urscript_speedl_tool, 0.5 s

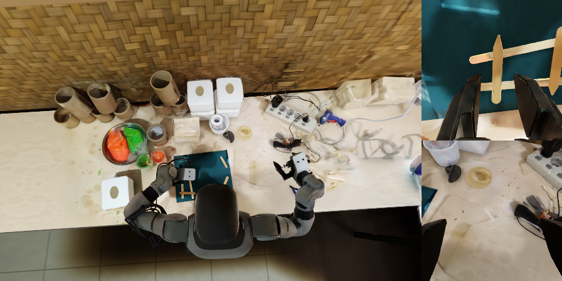R 291 889 206, -35 59 73, 91 4 41, 82. L -130 1053 155, 31 95 -1, -2 -1 -100, 30. Camera 1089, -1 95 30, 100 1 0

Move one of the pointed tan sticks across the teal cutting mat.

speedl(in_tool([0.000, 0.000, 0.000, 0.00, 0.00, 0.00]), a=5) # right
rq_move(0) # right
speedl(in_tool([-0.007, 0.000, 0.018, 0.00, 0.00, 0.00]), a=5) # left
rq_move(164) # left
